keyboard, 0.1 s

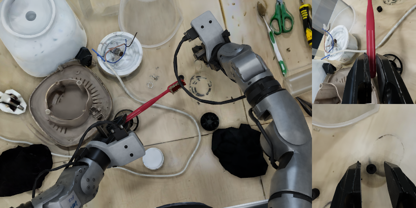R 102 940 327, -33 82 46, 82 1 57, 27. L -63 867 143, 42 53 74, 48 57 -67, 10. Camera 964, 0 98 20, 100 0 0

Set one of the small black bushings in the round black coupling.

R> f1 L> x10
